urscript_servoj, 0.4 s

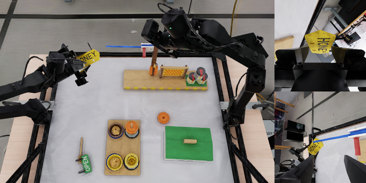R joints -18 100 122 -62 17 78, 185 -43 382, 50 60 -62, -2 -71 -70, 38. L joints 42 52 26 0 -12 36, 235 246 172, 73 -53 -43, 67 45 60, 58. Camera -314 8 1000, 43 -1 -90, 0 -100 1
servoj([-0.3065, 1.7535, 2.1344, -1.0858, 0.3039, 1.3582]) # right
rq_move(132) # right
servoj([0.7273, 0.9116, 0.4475, 0.0055, -0.2130, 0.6260]) # left
rq_move(71) # left

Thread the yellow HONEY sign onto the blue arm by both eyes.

rq_move(129) # right
servoj([0.7159, 1.0293, 0.3493, 0.4224, -0.1726, 1.0537]) # left
rq_move(105) # left
